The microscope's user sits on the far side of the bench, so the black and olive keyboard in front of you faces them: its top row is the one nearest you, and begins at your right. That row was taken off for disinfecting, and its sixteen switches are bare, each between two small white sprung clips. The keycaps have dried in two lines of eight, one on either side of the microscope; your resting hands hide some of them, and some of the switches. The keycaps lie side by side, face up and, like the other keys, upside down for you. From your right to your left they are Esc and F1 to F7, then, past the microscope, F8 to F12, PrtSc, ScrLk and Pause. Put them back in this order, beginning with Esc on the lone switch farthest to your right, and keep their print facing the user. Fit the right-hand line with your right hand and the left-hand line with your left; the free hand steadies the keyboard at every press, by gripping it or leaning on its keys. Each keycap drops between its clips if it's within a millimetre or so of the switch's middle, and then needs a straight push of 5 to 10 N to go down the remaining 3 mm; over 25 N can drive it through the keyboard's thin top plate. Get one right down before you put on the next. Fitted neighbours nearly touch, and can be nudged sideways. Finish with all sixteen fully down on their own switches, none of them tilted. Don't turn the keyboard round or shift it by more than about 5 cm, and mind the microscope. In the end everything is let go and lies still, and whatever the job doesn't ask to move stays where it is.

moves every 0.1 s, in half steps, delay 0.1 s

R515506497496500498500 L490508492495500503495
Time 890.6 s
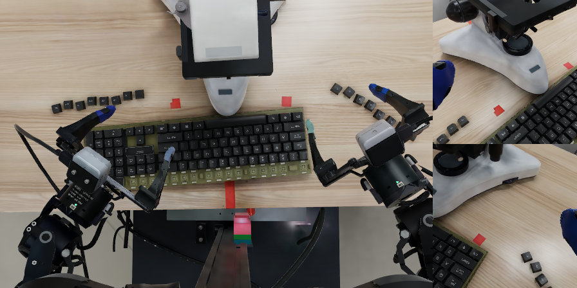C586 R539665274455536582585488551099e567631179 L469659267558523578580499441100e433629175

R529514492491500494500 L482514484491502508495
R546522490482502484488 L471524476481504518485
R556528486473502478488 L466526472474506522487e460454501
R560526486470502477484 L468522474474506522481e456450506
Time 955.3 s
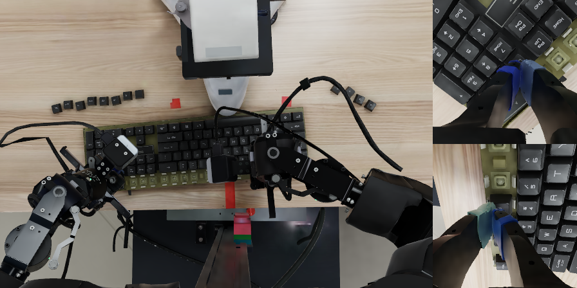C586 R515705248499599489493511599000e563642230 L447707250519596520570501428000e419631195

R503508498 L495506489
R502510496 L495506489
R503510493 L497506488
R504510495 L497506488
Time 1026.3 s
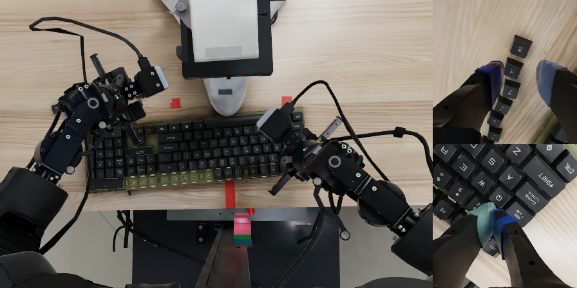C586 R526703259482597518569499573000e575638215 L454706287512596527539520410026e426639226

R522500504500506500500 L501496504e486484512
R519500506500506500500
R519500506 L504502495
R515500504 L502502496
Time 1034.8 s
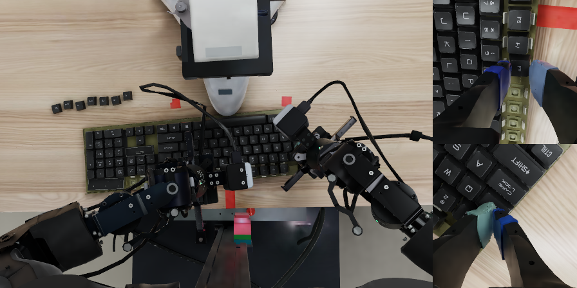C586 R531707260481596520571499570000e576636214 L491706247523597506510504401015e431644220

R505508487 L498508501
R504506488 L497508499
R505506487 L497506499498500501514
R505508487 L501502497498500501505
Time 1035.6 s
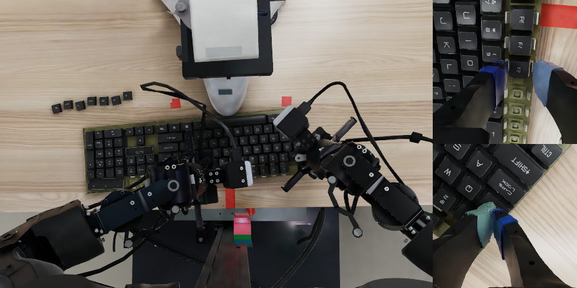C586 R531707260481596521571499570000e576636214 L490707247522597505509503400021e431644220

R505506489
R503504493 L500496500
R501502497 L500492500
R500500500 L501486502
R499500503 L499484503
R498500504 L501484504
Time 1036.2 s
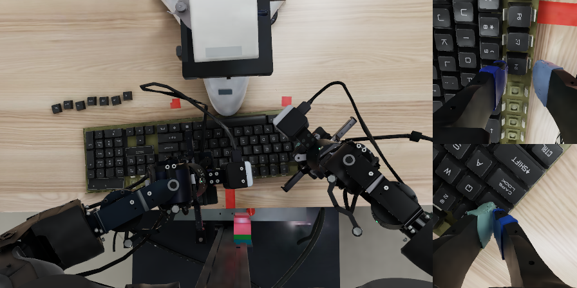C586 R532707260482596520571499570000e576636214 L490705247522598503509502400021e431644220

R498500504 L498492504
L499496506
L499496506
L499496506
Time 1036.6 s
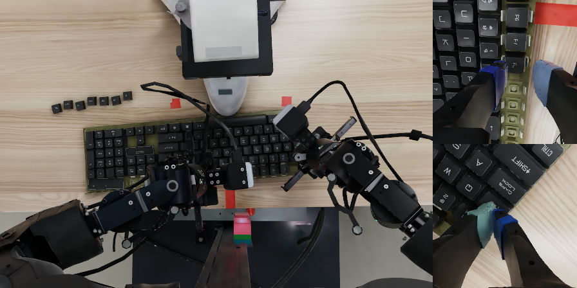C586 R532707260482596519571500570000e576636214 L490705246522598503509502400021e431644220

L499496506
L498498504
hold
hold
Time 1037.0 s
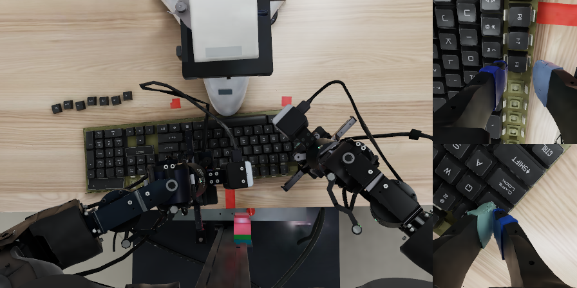C586 R532707260482597519571499570000e576636214 L490704247522598504509502400021e431644220

hold
hold
R500500500 L500500500494500509480
R501502497 L499502498489498520480
R501504494 L507500503487498521492
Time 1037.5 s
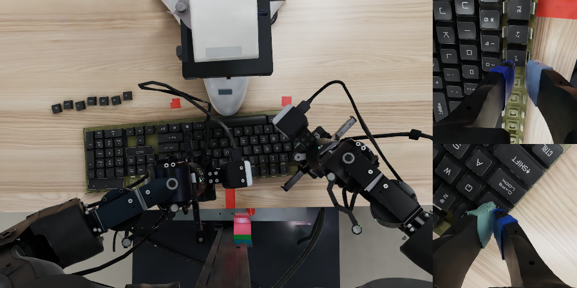C586 R532707260482597519571499570000e576636214 L489704247517599502509500400004e432644221

R503506491 L500504500487496523500
R503506491 L500506500490500517500
R503506491 L502508499493504507500
R503506491 L499510498495506503500
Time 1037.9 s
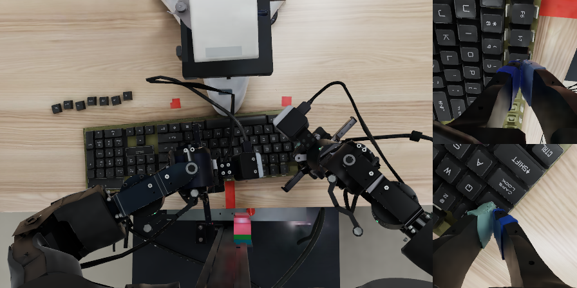C586 R532707260481596520571499570000e576636214 L490704247506600495511494401000e438646225

R503506491 L499510496492506503500e502494521
R503506491 L502510492494506502500e501494519
R503506491 L498510494
R503506491 L496510491
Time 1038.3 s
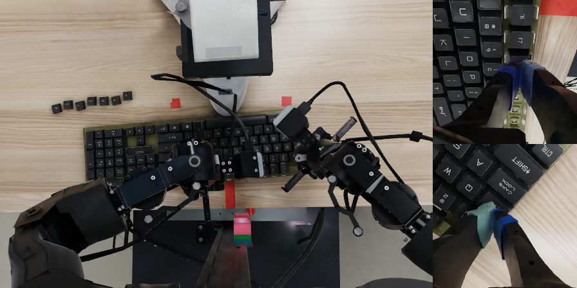C586 R532707260481596520571499570000e576636214 L490705247505600491508491401000e439646228

R502506489 L496510491
R503506491 L493512490
R503506491 L493514486
R503506491 L493512486
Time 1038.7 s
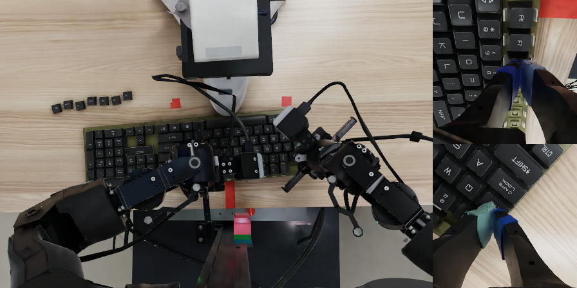C586 R532707260481596520571499570000e576636214 L490706247505600492508492401000e438646228

R503506491 L493510486
R503506491 L494510487
R503506491 L494508487
R503504493 L496506491
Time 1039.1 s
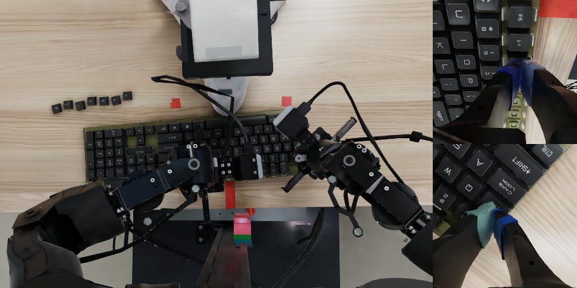C586 R532707260481596520571499570000e576636214 L490707247506600492508492401000e438646227

R501502497 L498504494
R500500500 L502502496
R498500504 L500500500
R498500504
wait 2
